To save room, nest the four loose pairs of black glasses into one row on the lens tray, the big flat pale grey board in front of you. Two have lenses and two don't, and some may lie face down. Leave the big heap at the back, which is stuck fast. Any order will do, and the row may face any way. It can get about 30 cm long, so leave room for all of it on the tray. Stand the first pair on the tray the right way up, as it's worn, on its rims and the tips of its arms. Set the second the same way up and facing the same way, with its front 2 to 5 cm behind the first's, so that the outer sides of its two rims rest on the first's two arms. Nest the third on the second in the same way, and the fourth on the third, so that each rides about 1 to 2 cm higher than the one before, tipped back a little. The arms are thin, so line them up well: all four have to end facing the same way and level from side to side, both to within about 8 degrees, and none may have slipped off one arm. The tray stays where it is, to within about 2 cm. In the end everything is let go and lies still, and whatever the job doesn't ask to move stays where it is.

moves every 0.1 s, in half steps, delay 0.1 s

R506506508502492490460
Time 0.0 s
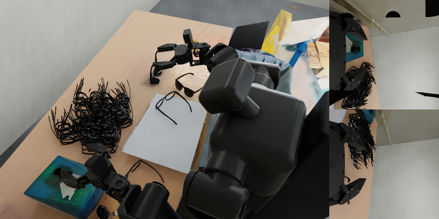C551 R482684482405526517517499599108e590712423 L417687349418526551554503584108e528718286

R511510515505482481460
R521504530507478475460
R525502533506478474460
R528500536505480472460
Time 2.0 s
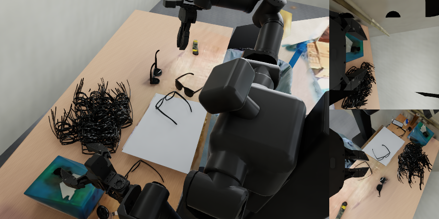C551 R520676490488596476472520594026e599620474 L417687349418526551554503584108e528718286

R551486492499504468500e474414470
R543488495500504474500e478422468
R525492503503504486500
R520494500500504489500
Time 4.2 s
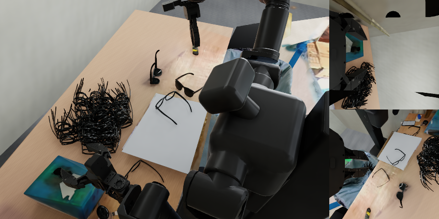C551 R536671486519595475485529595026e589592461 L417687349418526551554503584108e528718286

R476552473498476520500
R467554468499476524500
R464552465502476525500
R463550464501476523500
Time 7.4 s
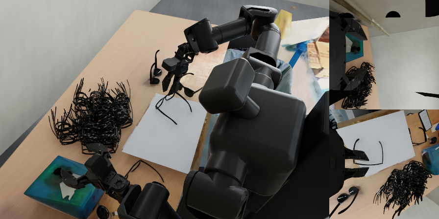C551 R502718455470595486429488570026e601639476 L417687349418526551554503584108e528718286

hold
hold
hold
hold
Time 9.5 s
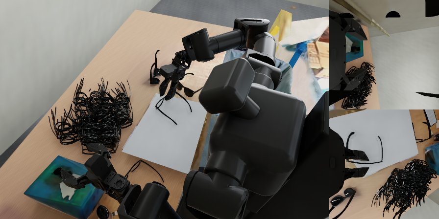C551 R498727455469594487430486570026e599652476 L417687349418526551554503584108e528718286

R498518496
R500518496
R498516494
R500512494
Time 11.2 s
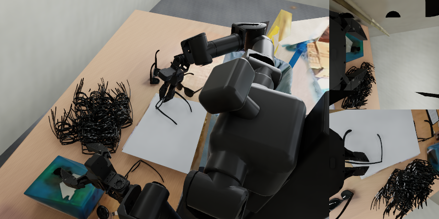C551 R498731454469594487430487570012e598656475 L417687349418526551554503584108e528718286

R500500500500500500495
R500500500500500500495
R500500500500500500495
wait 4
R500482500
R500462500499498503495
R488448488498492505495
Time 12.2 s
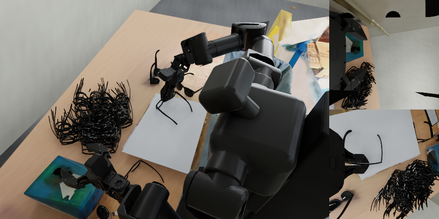C551 R498729453470594486429488569007e598656475 L417687349418526551554503584108e528718286

R483446475500486504495
R475462452496478506495
R476482438493472505495
R480492432494468502495
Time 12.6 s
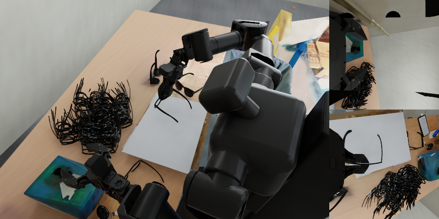C551 R495721446469593480421487560007e596655476 L417687349418526551554503584108e528718286

R480492432497466503495
R480490432497464503495
R485490433496462502495
R487492438499462503495
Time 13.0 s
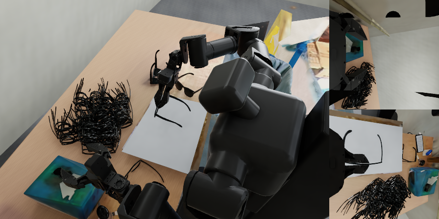C551 R492719432475592470409488538007e590661475 L417687349418526551554503584108e528718286

R489492444499462503495
R493492447501464502495
R493492448502464504495
R498492449502462504495
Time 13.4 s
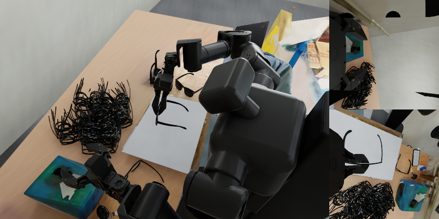C551 R491718421483592464402486512007e583665474 L417687349418526551554503584108e528718286

R500494454503462501495
R501494456503462501495
R499494457502464504495
R503494460502464504495
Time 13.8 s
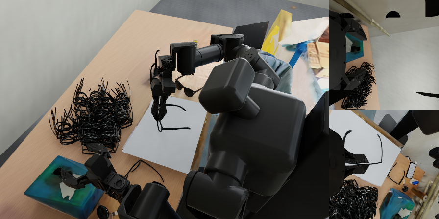C551 R492716411492592462402485483007e575669473 L417687349418526551554503584108e528718286

R505494461503462503495
R506494463503462503495
R506492463502464504495
R508492466501464502495e458484498
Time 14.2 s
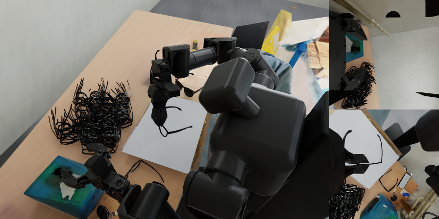C551 R493715403501593463411484457007e568671471 L417687349418526551554503584108e528718286

R510492467503462501495e456478499
R511490474505462502495
R512490471504462500495
R512494473504464498495
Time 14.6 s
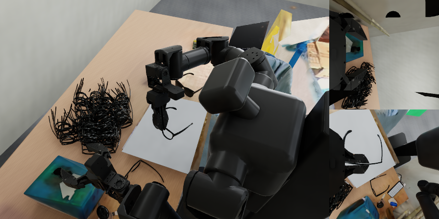C551 R496714396510594467427485434007e560669470 L417687349418526551554503584108e528718286

R511496474502464499495e451474492
R506512484502476499495e468468501
R500524500504490500495
R500528500
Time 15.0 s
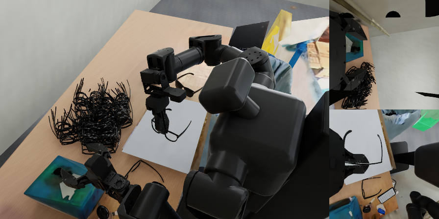C551 R498715392517594471442486420007e552666468 L417687349418526551554503584108e528718286

R501522497
R501518497499498498495e494474507
R501516497e491466510
R499514507503498501495
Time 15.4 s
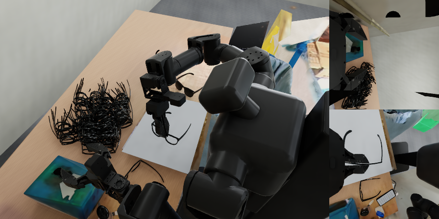C551 R499719391518594471443486419007e551665468 L417687349418526551554503584108e528718286

R501516502
R501516502500498500495
R502510499e493480503
R500504500e493478505
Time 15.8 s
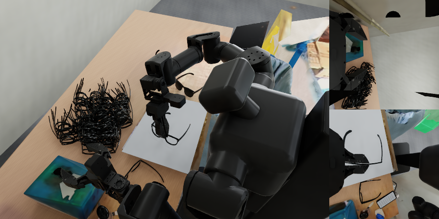C551 R499722392518594472444486418007e551663469 L417687349418526551554503584108e528718286

R498500505
hold
hold
hold
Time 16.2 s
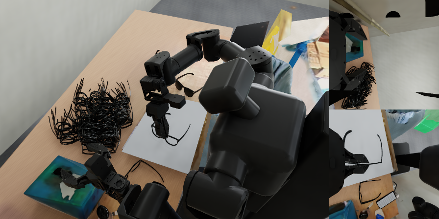C551 R499722392518594472444487418007e550661469 L417687349418526551554503584108e528718286

R500506500
R500514500
R500520500
R500520500
R502518499e496488502
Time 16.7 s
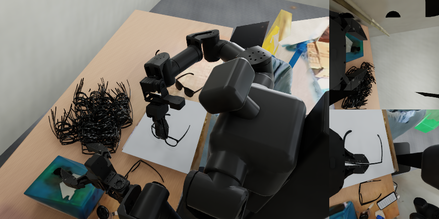C551 R498725392518594472444487418007e550661469 L417687349418526551554503584108e528718286

R502518499e494486502
R502516504
R499516503
R500514500
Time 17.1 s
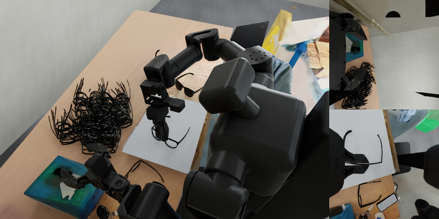C551 R499728392518594472444487418007e550660469 L417687349418526551554503584108e528718286

R502508499
hold
hold
hold
R500500500500502500516
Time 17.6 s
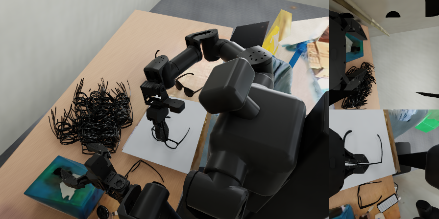C551 R499729392518594472444487418007e550661469 L417687349418526551554503584108e528718286

R500500500500502500516
R500500500500500500513
R500500500500500500505
hold
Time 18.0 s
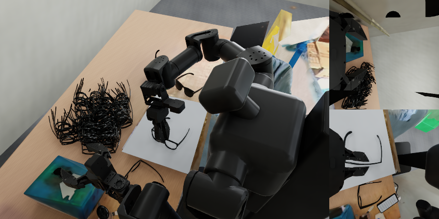C551 R499729392518594472444487418020e550660469 L417687349418526551554503584108e528718286

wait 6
R498478505
R496456510
R490442524
R491440534502502504500
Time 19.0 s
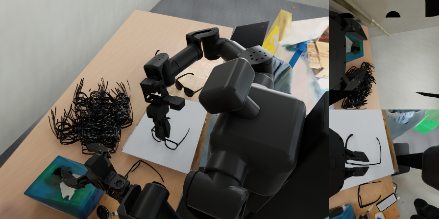C551 R499725394520594472444488418021e551659470 L417687349418526551554503584108e528718286

R495458550501502508500
R500474561500502511500
R503486568501504508500e551472522
R505490568501504508500e547472519
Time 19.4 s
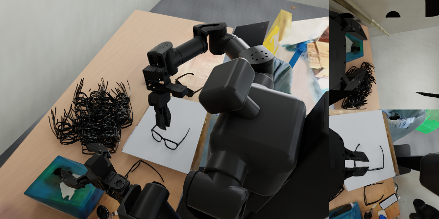C551 R500718404515595473444486419021e558654474 L417687349418526551554503584108e528718286

R510498570502506506500
R512502571504506505500
R514504570504504505500
R514502568502504506500
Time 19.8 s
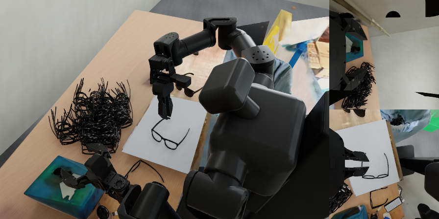C551 R502717418510596474442485420021e568650477 L417687349418526551554503584108e528718286

R515504567502506506500
R515506567502506506500
R515508567504506505500
R515508567505506507500
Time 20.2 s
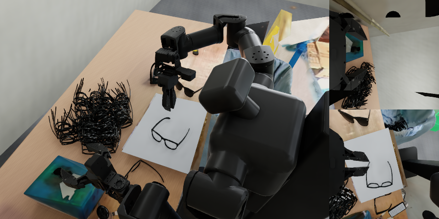C551 R506719431506597476440484421021e577648478 L417687349418526551554503584108e528718286

R516506565505506507500
R517506567504506505500
R519506566504506505500
R519506566504506505500
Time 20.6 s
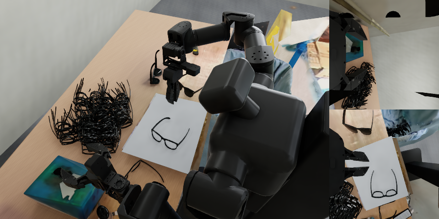C551 R510721444502598479438485423021e585647478 L417687349418526551554503584108e528718286

R519504566504506505500
R520504568504506505500
R522504567504506505500
R524502566506506504500
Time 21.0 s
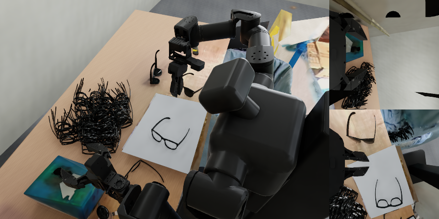C551 R515723457499598482436485424021e591645478 L417687349418526551554503584108e528718286

R525500563506506504500
R525500563507506506500
R525500565506506504500
R527498564506506504500
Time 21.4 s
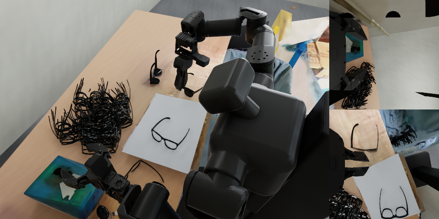C551 R521724470496599486434487426021e596644477 L417687349418526551554503584108e528718286

R524498562506508504500
R522496552503506503500
R514496539503504503500
R509504531
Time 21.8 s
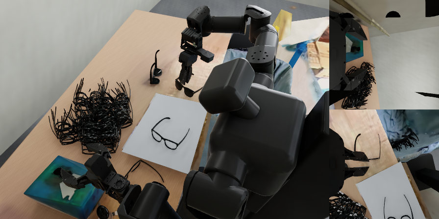C551 R526725481494599489431488428021e599643476 L417687349418526551554503584108e528718286

R505510522
R504512516501502502500
R502512510
R504512509503502501500
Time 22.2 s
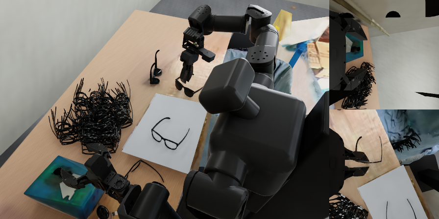C551 R527727485493599491430488429021e600643476 L417687349418526551554503584108e528718286

R506512508
R508512508
R508512508
R507510506
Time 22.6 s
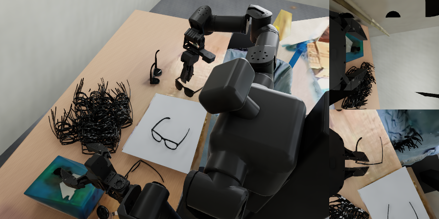C551 R528729487492599492430489429021e600643476 L417687349418526551554503584108e528718286

R503506501
hold
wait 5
R488520498500500500505
R480536500500502500505
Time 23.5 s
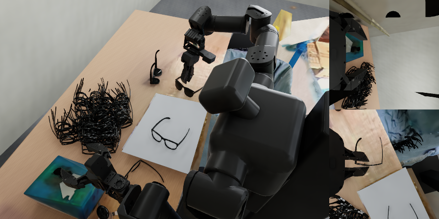C551 R528731488492599492430489430021e600643476 L417687349418526551554503584108e528718286

R487530499
R496526500
R497528499
R498528496
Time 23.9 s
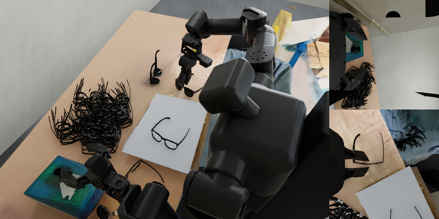C551 R525737487492599492429489430025e597645477 L417687349418526551554503584108e528718286

R499522498
R499518498
R500516500
R498514501
